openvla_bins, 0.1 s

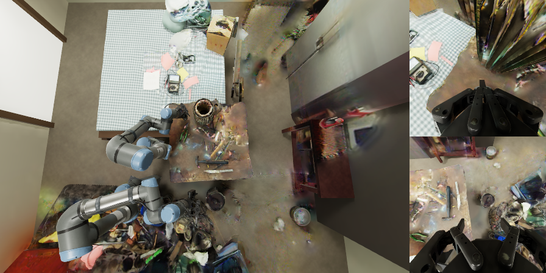R -58 413 979, 34 19 92, -8 98 -18, 87. L -161 -197 1352, 38 -12 92, 56 82 -13, 1. Camera 1391, 0 -15 -99

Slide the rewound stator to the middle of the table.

129 125 129 128 127 127 254 128 125 128 130 131 129 0
